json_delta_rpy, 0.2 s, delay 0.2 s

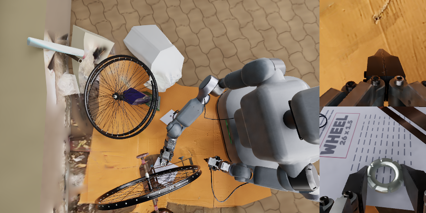R 488 140 52, 38 72 -58, 89 -46 0, 36. L 207 155 95, 45 -26 -86, -50 -86 0, 0. Camera 484 -5 1532, -3 -17 -98, -98 19 0

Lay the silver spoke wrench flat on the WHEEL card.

{"right": {"position": {"x": 1.4, "y": 1.9, "z": -2.2}, "rotation": {"roll": 0.1, "pitch": 0.1, "yaw": -0.2}, "grip": 0.25}}
